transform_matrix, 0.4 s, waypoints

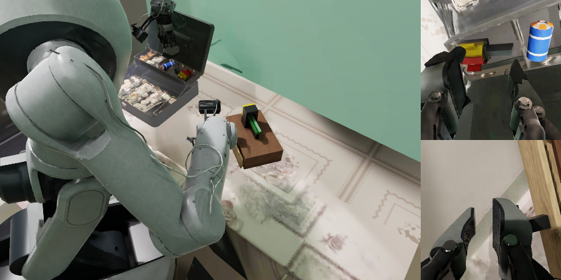R 341 15 40, 22 61 -77, 94 -33 0, 16. L 297 371 172, -4 -21 -98, -11 97 -20, 37. Camera 70 -662 844, 24 63 -74, 93 -36 0
right matrix: 0.251 0.944 0.216 0.341 0.723 -0.331 0.606 0.015 0.643 0.004 -0.766 0.040; gripper: 0.016
left matrix: -0.993 -0.114 -0.040 0.297 -0.103 0.972 -0.209 0.371 0.062 -0.204 -0.977 0.172; gripper: 0.037

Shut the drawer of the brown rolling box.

right matrix: 0.251 0.944 0.214 0.346 0.725 -0.330 0.605 0.015 0.642 0.003 -0.767 0.040
left matrix: -0.993 -0.114 -0.039 0.297 -0.103 0.972 -0.209 0.371 0.062 -0.203 -0.977 0.172
